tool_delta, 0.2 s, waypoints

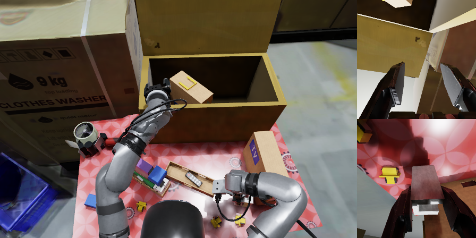R 222 828 203, 26 96 -5, 20 0 98, 39. L -72 536 499, -7 29 96, -97 21 -13, 52. Camera 899, 0 83 55, 100 0 0

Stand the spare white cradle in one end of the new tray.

R509503481495499481461 L543522457480529485497
